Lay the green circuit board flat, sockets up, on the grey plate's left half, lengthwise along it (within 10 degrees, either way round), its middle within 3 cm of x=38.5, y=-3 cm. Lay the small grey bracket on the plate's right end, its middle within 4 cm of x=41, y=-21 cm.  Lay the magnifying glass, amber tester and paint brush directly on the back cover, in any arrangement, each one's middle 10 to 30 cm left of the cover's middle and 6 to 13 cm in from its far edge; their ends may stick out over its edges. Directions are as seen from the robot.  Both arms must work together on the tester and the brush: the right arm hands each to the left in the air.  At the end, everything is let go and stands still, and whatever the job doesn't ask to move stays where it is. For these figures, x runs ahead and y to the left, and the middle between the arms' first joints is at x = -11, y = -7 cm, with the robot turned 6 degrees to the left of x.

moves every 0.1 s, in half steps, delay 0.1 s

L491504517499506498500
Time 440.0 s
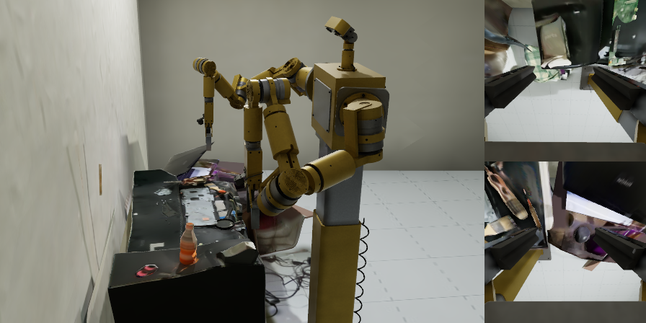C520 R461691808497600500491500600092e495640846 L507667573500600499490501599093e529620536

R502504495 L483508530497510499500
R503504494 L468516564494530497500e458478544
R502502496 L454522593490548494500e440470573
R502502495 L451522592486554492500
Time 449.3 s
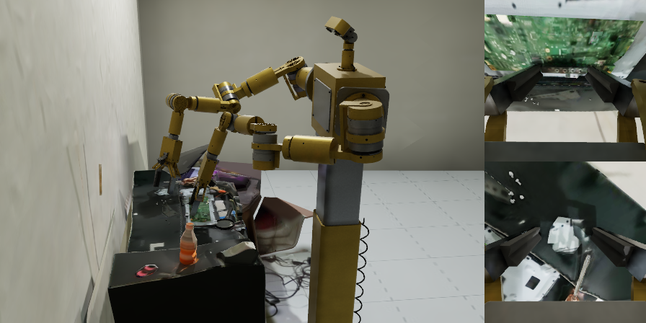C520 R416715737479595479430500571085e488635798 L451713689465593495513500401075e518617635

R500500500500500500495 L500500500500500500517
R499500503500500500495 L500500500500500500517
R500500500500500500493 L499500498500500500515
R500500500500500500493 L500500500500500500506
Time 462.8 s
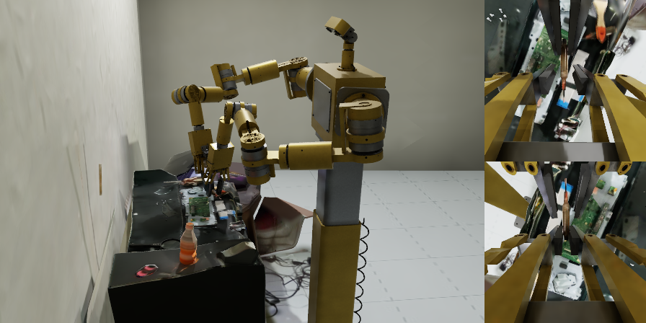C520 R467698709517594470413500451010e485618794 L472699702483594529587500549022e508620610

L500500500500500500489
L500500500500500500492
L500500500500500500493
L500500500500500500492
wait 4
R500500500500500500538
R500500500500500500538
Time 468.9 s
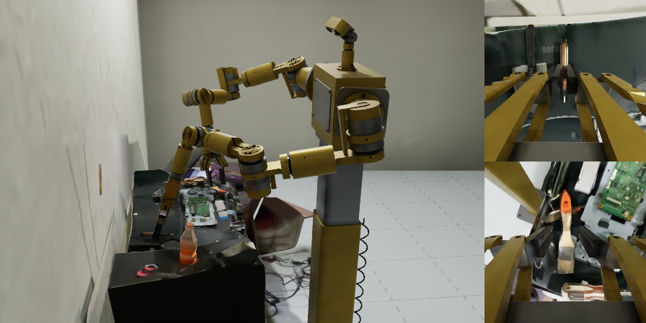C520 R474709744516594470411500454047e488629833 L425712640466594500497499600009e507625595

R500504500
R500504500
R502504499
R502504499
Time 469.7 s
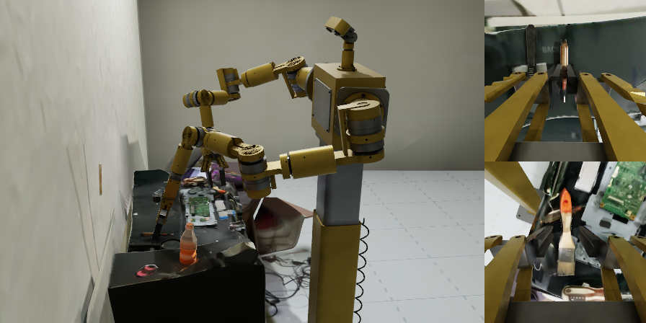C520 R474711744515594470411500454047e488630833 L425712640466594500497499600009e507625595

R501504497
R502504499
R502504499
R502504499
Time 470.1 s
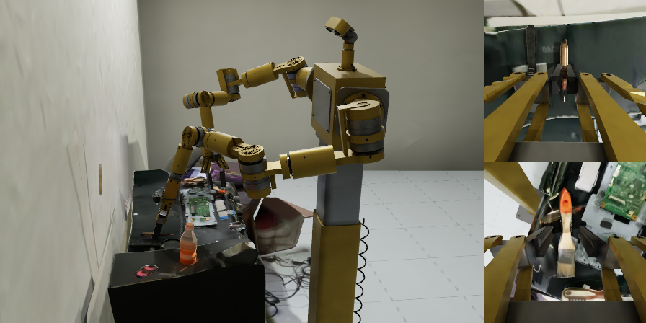C520 R474712743515594470411500454047e488630832 L425712640466594500497499600009e507625595

R502504499
R502506499
R501506497
R501504497
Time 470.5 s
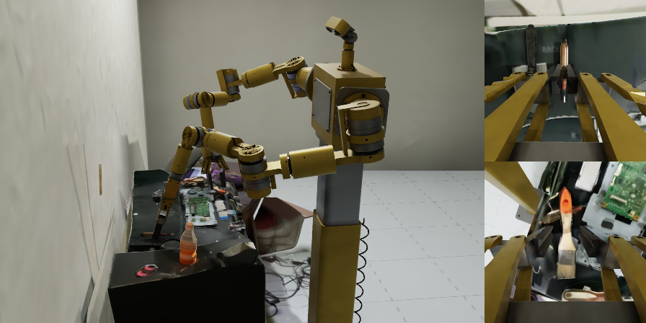C520 R474713743515594470411500454047e488631832 L425712640466594500497499600009e507625595

R502504499
hold
hold
hold
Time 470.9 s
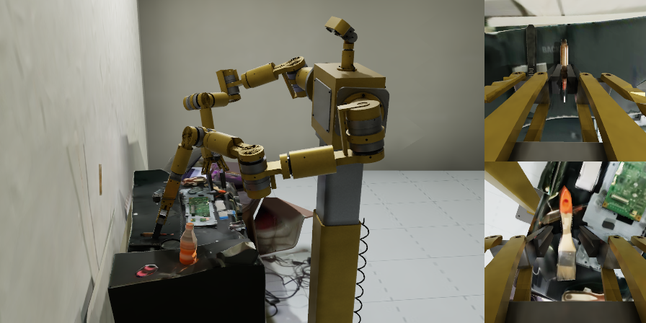C520 R474713743515594470411500454047e488631832 L425712640466594500497499600009e507625595

hold
R500500500498500501460 L500498500500500500540
R500500500498500501460 L500500500500500500540
R502500499500500500466 L500500500500500500539
R500500500502500499468 L502500499500500500520
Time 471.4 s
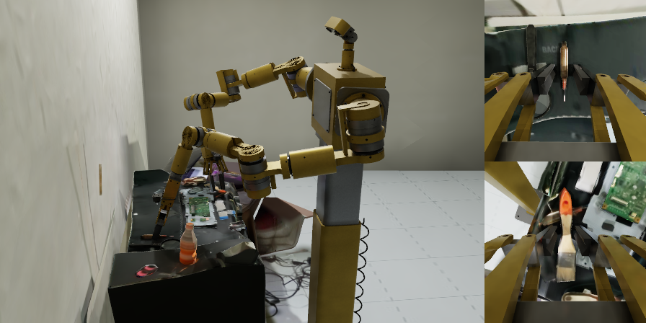C520 R475713742515594469411499454033e488631832 L425712640466594500497499600041e507625595

R500500500500500500468 L500500500500500500506
R498500501500500500468
hold
hold
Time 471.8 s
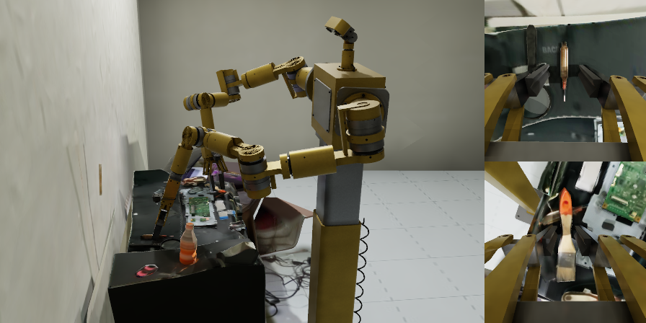C520 R474713742515594469411499454032e488631832 L424712640466594500497499600053e507624595

R500482500 L502482499
R500464500 L502466499
R494434481 L508432514500510500500
R489412460 L518406524500518500500
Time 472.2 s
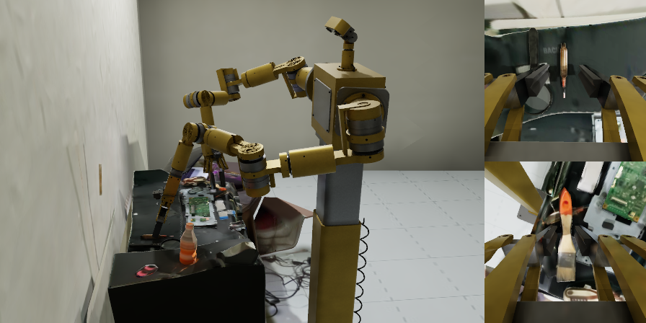C520 R475709743516594471411501454032e487629830 L426707641466594500500500600053e507622595

R482432416498496501490 L542420554501530502500
R476462380497494502490 L569446581499542503500
R481482373498494501490 L580468588500550500500
R485494380500494500490 L582480592500554500500
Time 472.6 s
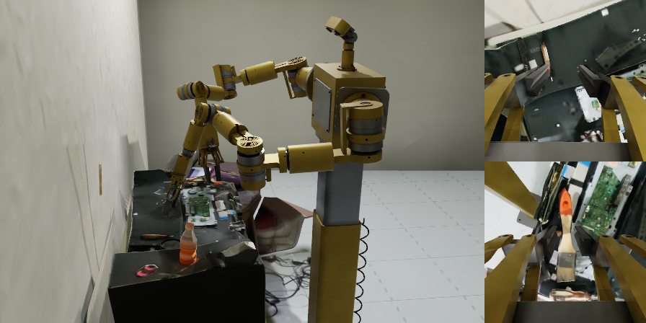C520 R470699726516594470412500453032e484623814 L437693654467594508526500597053e506617592

R494498409e512492399 L585484592501554502500
R500496440e512496436 L587484593500556500500
R503498469 L587484593500554500500
R503498489 L587484596500552500500
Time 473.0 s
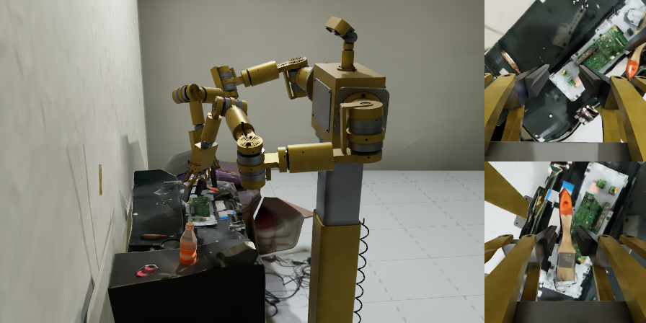C520 R468698710517594470413500451032e486621795 L456690673473594520563501578053e506617594

L581494599500548500500
L577504603500542500500
L548530585500528500500
L518552568500514500500
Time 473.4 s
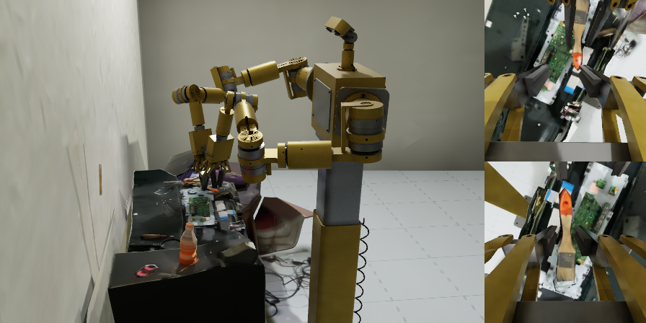C520 R468698709517594471413500451032e486621794 L471689693481594528585501553053e506616603

L505550541499506498500
L497536520
L498516508
L503504501
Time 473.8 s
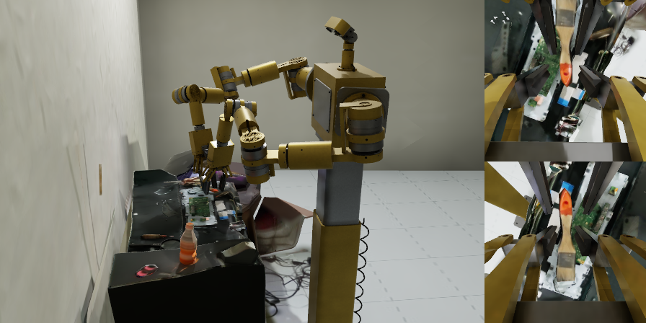C520 R468698709517594471413500451032e486621794 L472697701483594529587500549053e508619610

hold
hold
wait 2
L500500500500500500460
L500500500500500500460
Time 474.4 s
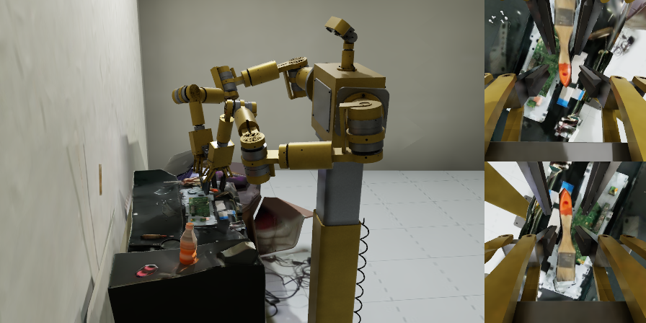C520 R468698709517594471413500451032e486621794 L472698701483594529587500549048e508619610

L500500500500500500460
L500500500500500500477
L500500500500500500477
L498500501500500500477
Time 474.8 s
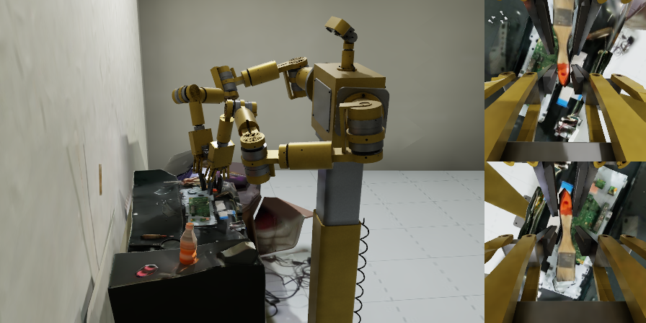C520 R467698709516594470413500451032e486621794 L472698702483594529587500549024e508619610

hold
hold
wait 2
R500500500500500500524
R500500500500500500524
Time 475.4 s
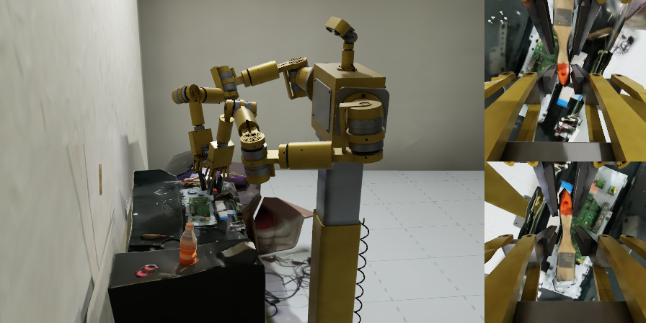C520 R467698709516594470413500451033e486621794 L472698702484594529587500549024e508619611

R501500502499500498521
R500500500500500500505
hold
hold
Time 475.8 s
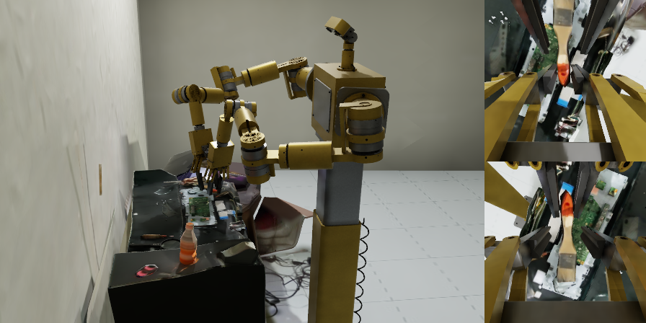C520 R468698709517594470413500451054e486620794 L472698702483594529587500549024e508619610

hold
R495488507
R492476514
R484456537 L489500485
R480440557 L479500471
R477444585 L456502438500482500490
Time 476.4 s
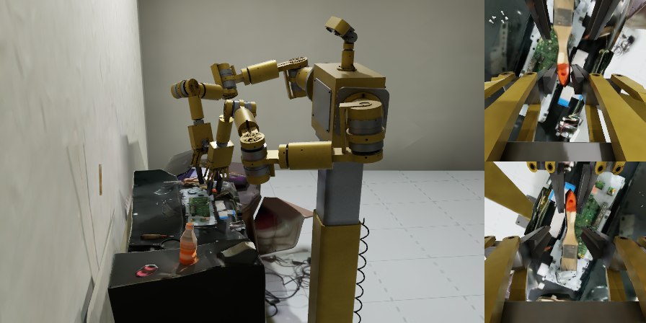C520 R467691714518594471414501450054e484618798 L471698700483594529588500548024e508620609

R477454605 L435502410500462500490
R479468609 L431502406500448500490
R483478599 L434500409501438502490
R486486572 L440500414501438502490
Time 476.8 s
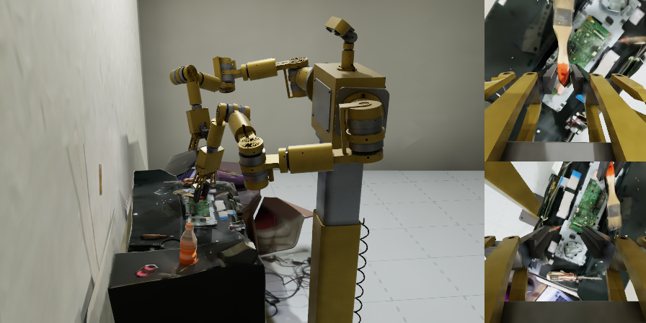C520 R464682734517594471413500450054e482615814 L458698683475594523568500574024e507620600

R490492547 L443502420500438500490
R495496524 L443506420500438500490
R498498504 L442508418500438500490
Re501510497 L446530425500446500490
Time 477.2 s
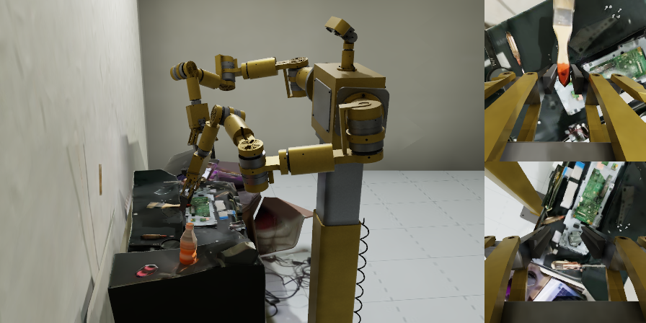C520 R462681743517594471413500451054e483614821 L445698665467594509524499597024e507621598

Re501510497 L451550434500456500490
L477550463499476498490
L498544492499494498490
L503532501
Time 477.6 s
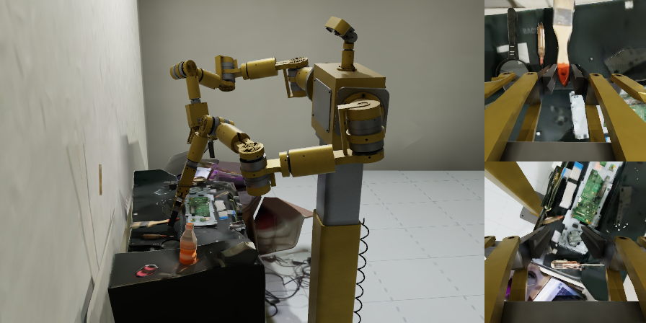C520 R462680743516594470413500451054e483615821 L437707654466594500498500600024e508624599

L503524498
L502512499
hold
hold
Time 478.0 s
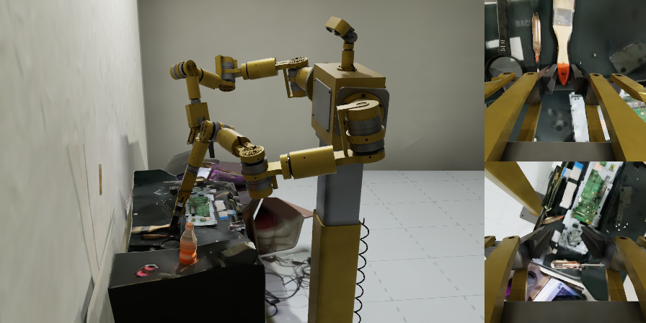C520 R462680743517594470413500451054e483615821 L437711654466594500498500600024e508626599

hold
L500500500498500501517
L500500500500500500517
L501500502500500500515
hold
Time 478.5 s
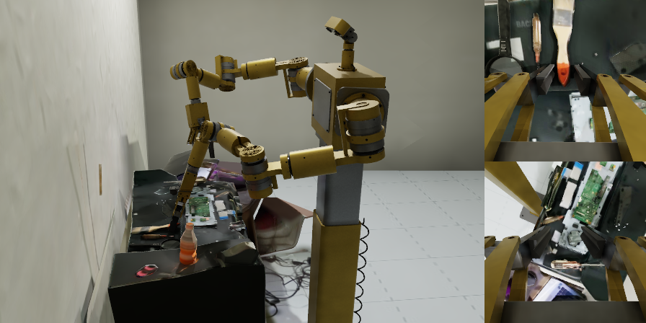C520 R462680743517594470413500451054e483615821 L437711654466594499498500600038e508626599

hold
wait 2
L500488500
L500474500
L500444500
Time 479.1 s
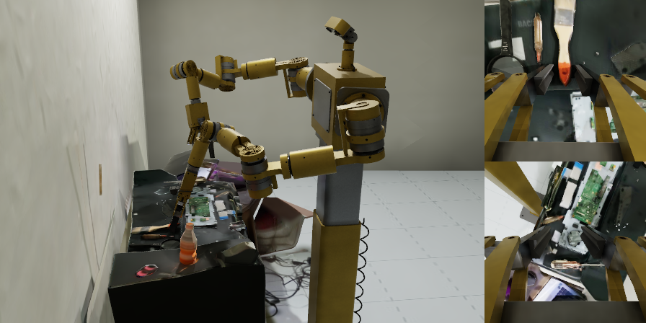C520 R462680743517594470413500451054e483615821 L437710653466594498498501600039e508625599

L502420499
L528412493
L552410487
L563434481
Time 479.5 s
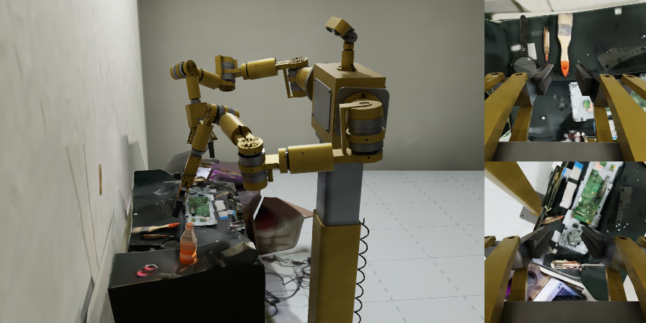C520 R462680743517594470413500451054e483615821 L443694653466594498498501600039e506619597

L567456480
L551476485
L532486491
L515494494
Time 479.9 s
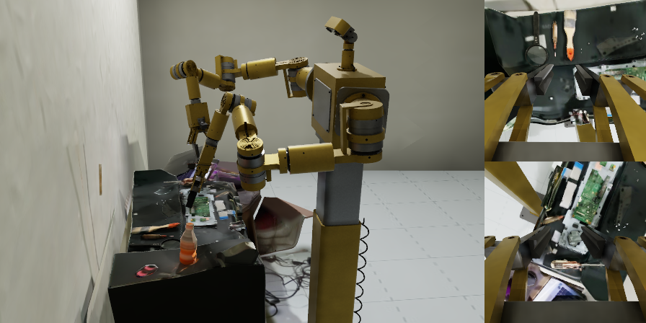C520 R462680743517594470413500451054e483615821 L455685649465594499498501600039e506617590

hold
hold
hold
hold
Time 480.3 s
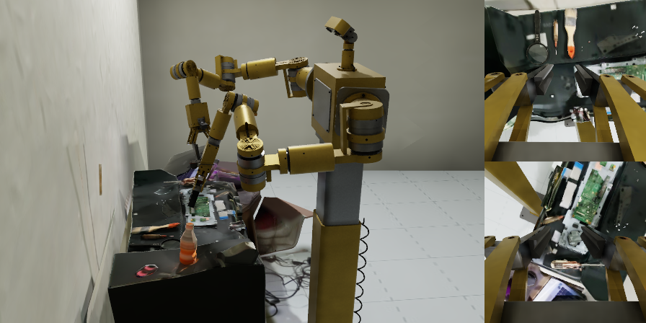C520 R462680743517594470413500451054e483615821 L456685649465594499498501600039e506617589

hold
hold
hold
hold
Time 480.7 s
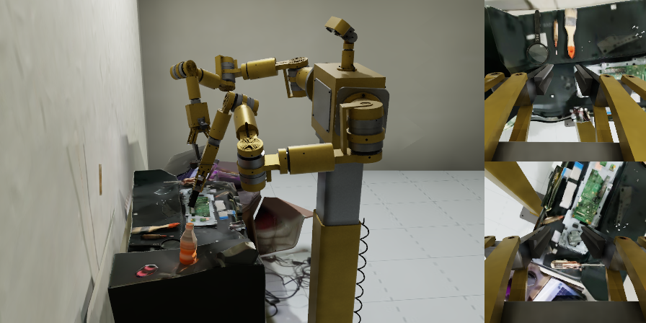C520 R462680743517594470413500451054e483615821 L456685649465594499498501600039e506617589

hold
hold
hold
hold
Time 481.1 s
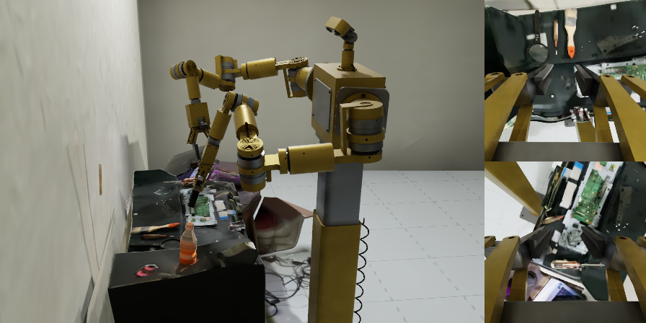C520 R462680743517594470413500451054e483615821 L456685649465594499498501600039e506617589

hold
hold
hold
hold
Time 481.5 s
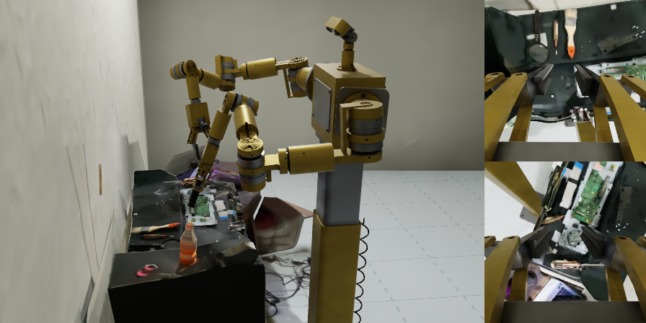C520 R462680743517594470413500451054e483615821 L456685649465594499498501600039e506617589

done
